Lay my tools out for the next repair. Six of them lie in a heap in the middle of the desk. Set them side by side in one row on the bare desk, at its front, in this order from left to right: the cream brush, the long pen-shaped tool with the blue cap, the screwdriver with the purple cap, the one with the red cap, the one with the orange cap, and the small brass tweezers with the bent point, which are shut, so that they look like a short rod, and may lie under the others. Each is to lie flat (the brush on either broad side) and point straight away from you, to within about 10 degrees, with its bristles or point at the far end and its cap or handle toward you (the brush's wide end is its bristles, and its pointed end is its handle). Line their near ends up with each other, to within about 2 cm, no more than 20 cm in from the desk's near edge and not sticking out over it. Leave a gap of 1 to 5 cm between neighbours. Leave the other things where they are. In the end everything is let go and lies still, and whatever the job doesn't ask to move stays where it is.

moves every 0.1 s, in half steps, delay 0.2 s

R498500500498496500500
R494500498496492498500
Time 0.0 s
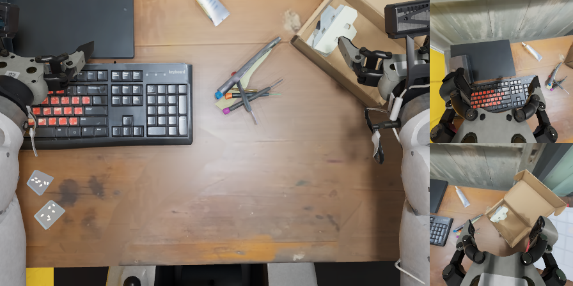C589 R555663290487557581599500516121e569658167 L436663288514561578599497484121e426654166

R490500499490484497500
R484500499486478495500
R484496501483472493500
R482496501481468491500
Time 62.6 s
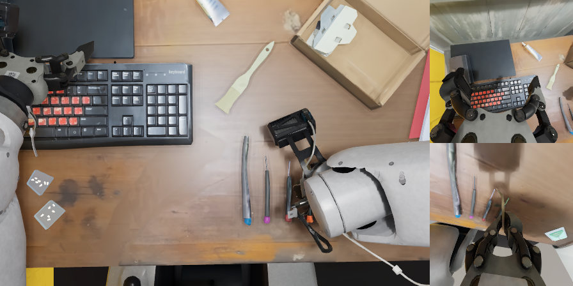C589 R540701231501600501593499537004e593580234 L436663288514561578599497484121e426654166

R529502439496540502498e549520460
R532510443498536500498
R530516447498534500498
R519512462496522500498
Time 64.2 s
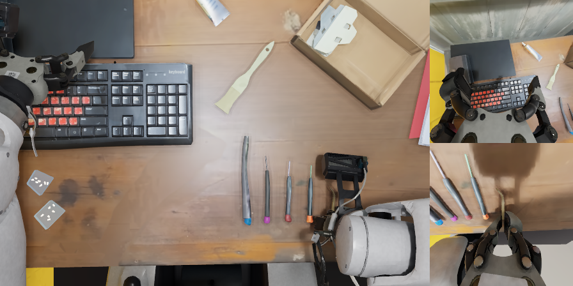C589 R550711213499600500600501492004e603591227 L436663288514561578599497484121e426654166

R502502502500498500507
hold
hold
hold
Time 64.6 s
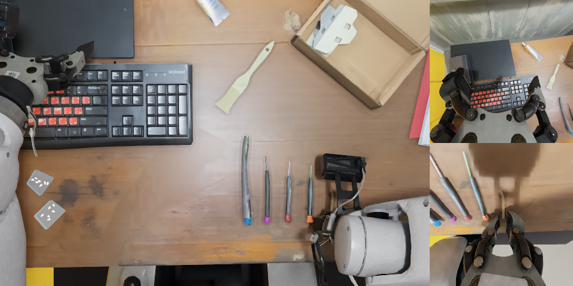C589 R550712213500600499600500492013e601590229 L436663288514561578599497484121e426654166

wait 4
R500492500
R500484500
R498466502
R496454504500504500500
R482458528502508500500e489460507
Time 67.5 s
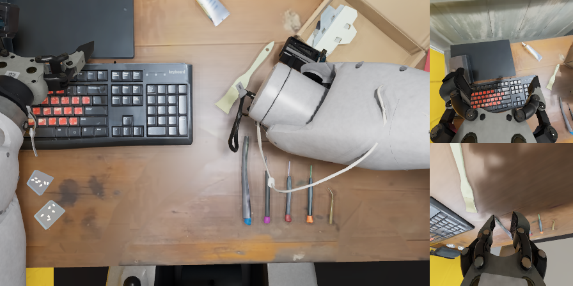C589 R521703258500600500588500453034e573582243 L436663288514561578599497484121e426654166

R469502539500508502500
R471506536500508500500
R469508543498512500500e446508506
R463508545500512502500e442508505
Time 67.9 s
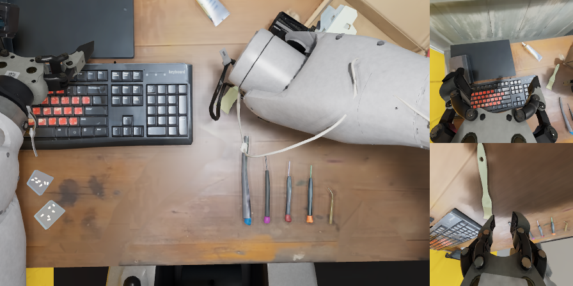C589 R515703269500600500584500446034e565584244 L436663288514561578599497484121e426654166

R479518536502506498500
R486526521
R493528509500502498500
R496524502
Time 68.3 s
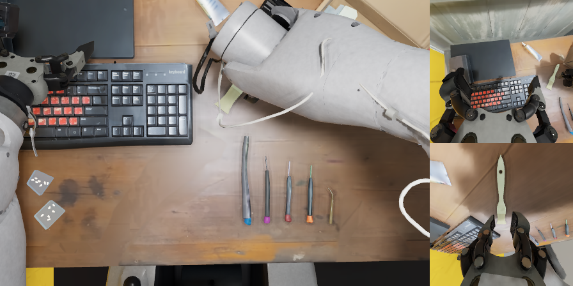C589 R509705277500600500580500440034e557586245 L436663288514561578599497484121e426654166

R498520498e478504500
R500518496e478500500
R502516500
R500512500
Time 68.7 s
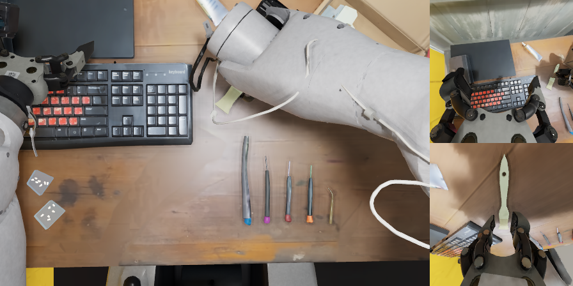C589 R509709277500600500580500440034e553590245 L436663288514561578599497484121e426654166

R500514498
R500514496
R502510498e488500499
R500506496e488496499
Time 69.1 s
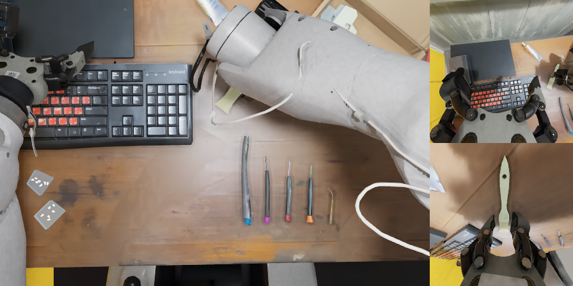C589 R509712278501600501580500440034e551590245 L436663288514561578599497484121e426654166

hold
hold
hold
hold
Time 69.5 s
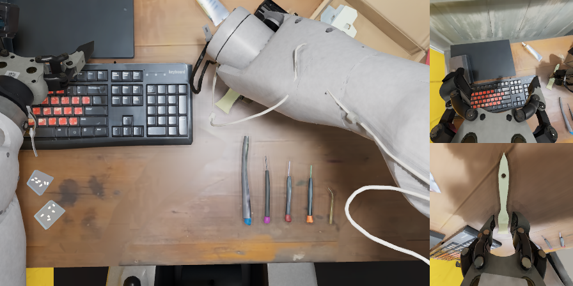C589 R509713277501600500580500440034e550591244 L436663288514561578599497484121e426654166

R500500500500500502467
R500500500500500500467
R504500500498500500479
R502500500498500500482
R500500500500500500482
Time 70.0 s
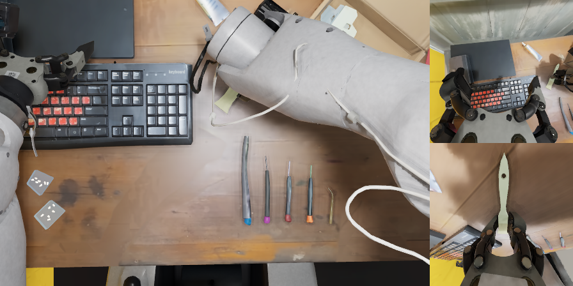C589 R509713277500600500580500440019e550590244 L436663288514561578599497484121e426654166

R500500500500500500482
hold
R500498498
R500490500
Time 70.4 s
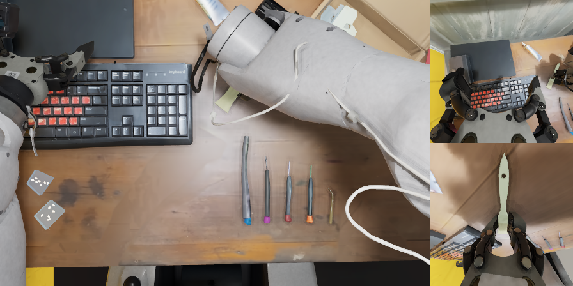C589 R509712277500600500580500440019e550590244 L436663288514561578599497484121e426654166

R500484500
R500470502
R500462502e498460498
R498454504e496454498
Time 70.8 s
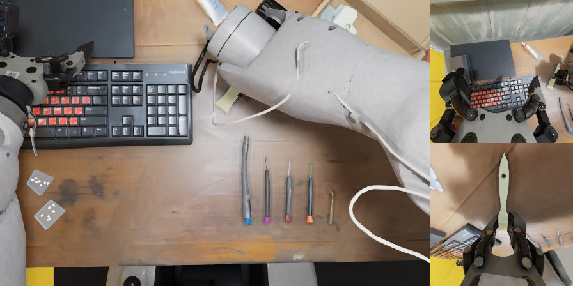C589 R509711277500600500580499440019e550588244 L436663288514561578599497484121e426654166

R500454504
R500466502
R500478500
R500488500
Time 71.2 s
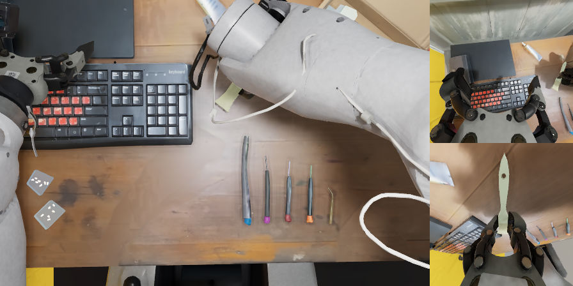C589 R509703277500600500580500440019e550582244 L436663288514561578599497484121e426654166

R498494500
hold
hold
hold
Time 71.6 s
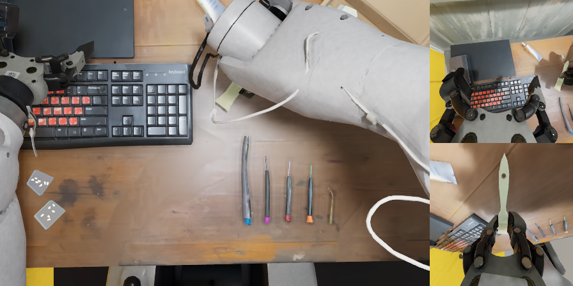C589 R509701277500600500580500440019e551579244 L436663288514561578599497484121e426654166

R498498498500496500490
R498500496500492500490
R497500492500480500490
R497500488500470500490
R497500484500464500490
R495500482500460500490e480484496
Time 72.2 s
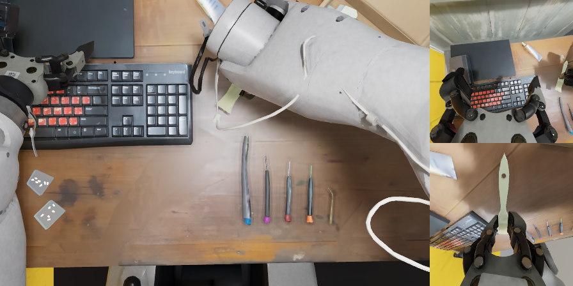C589 R508701276500600500585500448019e550579244 L436663288514561578599497484121e426654166

R495500482500460500490e480484496
R499500484500458498490
R499500484500460498490
R497500482500460498490
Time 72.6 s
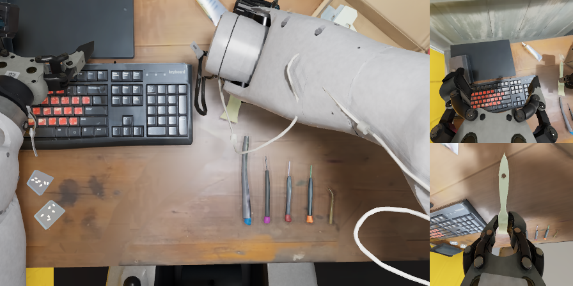C589 R507700273499600500596501474019e548576243 L436663288514561578599497484121e426654166

R497500482500460498490
R497502482500460498490e502498500
R497502482500458500490e506500502
R492502479498462502490
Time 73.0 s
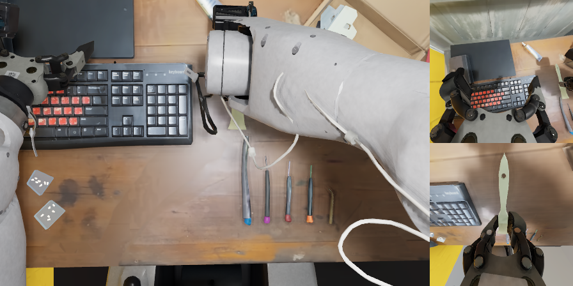C589 R507700270500600500600499502019e545574242 L436663288514561578599497484121e426654166

R496500480498462500490
R499500484500460498490
R499500484500458498490e500498500
R499500482500458498490e506500502
